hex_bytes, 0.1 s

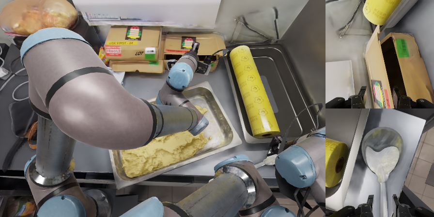R 393 658 105, -1 100 0, 29 1 -96, 33. L 131 614 584, 28 50 82, -24 86 -45, 46. Camera 769, -2 90 44, 100 3 0

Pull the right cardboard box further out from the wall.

7FF8048078008008009EF7F68048017F87EF7E37AD
